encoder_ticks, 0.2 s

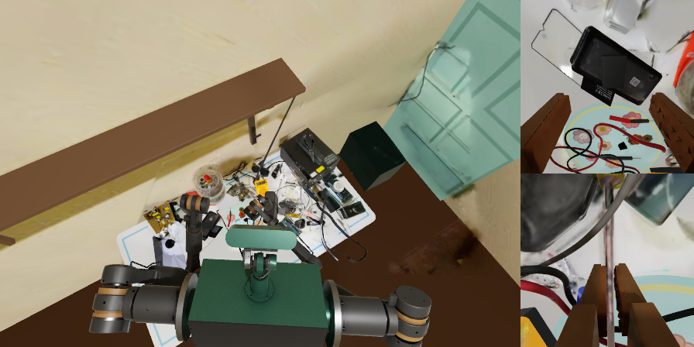R joints 160 -135 68 35 -27 -98 -42, 421 -54 28, 10 -23 -97, -99 2 -11, 4. L joints -122 -120 119 -123 36 136 -102, 335 284 139, 1 0 -100, 100 9 1, 47. Camera 11 -9 1367, 42 3 -91, 5 -100 -1
3869,513,2818,2447,1742,935,1572,4,661,684,3407,645,2459,3591,890,47

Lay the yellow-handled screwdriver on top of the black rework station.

3819,511,2832,2596,1756,929,1519,0,661,684,3407,645,2459,3591,890,48
